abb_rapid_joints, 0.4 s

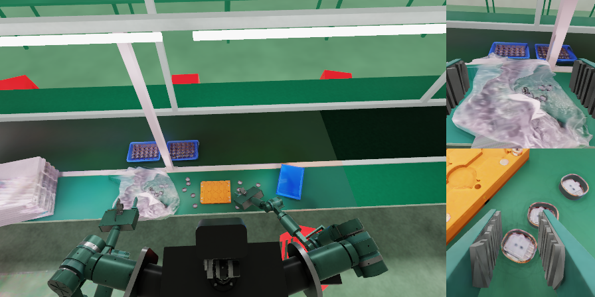R joints -85 87 77 -70 15 29 -13, 494 -119 27, 60 40 -69, 55 -83 0, 28. L joints 116 99 -91 -122 26 28 -24, 363 461 284, 93 -1 -36, 1 -100 4, 80. Camera -137 1 1440, 56 -2 -82, -5 -100 -1
T_ROB_R: MoveAbsJ [-84.8,87.3,76.7,-70.5,14.6,28.6,-13.0], vmax, fine, tool0;
T_ROB_R: g_MoveTo 28.2;
T_ROB_L: MoveAbsJ [115.9,98.6,-90.9,-121.5,26.2,27.7,-23.7], vmax, fine, tool0;
T_ROB_L: g_MoveTo 80.0;

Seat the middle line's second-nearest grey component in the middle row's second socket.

T_ROB_R: MoveAbsJ [-85.1,88.0,77.6,-74.9,13.0,32.6,-12.4], vmax, fine, tool0;
T_ROB_R: g_MoveTo 0.0;
T_ROB_L: g_MoveTo 79.3;
